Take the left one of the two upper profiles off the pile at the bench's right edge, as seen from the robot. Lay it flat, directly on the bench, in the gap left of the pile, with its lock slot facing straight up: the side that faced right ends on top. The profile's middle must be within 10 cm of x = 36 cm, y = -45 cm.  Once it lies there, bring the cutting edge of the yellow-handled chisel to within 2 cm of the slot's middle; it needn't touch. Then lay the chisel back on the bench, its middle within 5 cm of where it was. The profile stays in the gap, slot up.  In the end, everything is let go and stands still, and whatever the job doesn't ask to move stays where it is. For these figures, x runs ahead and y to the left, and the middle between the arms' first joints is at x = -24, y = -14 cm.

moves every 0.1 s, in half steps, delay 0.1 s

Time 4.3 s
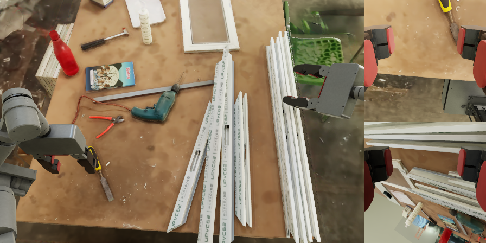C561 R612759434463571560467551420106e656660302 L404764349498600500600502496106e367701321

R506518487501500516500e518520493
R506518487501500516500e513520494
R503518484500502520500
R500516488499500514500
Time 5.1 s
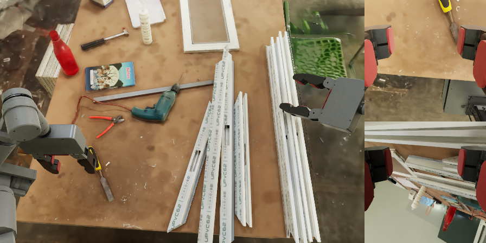C561 R612766427449561561458543421106e665671297 L404764349498600500600502496106e367701321

R498510479
R496512477
R498512477
R494512477
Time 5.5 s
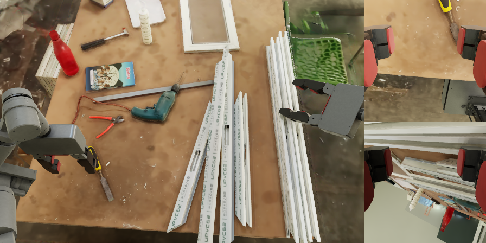C561 R612768423449561561457543421106e668671294 L404764349498600500600502496106e367701321

R494512477
R497508485
R497508485
R494512479
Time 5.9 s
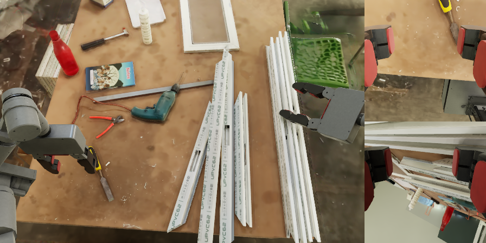C561 R611769420449560561457544421104e670670291 L404764349498600500600502496106e367701321

R495508485
R495506485
R492510476
R489508472
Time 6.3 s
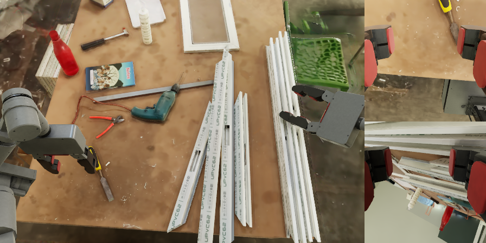C561 R610770416449560562456544422100e672670289 L404764349498600500600502496106e367701321

R489504472
R489504474
R487504473
R493504482
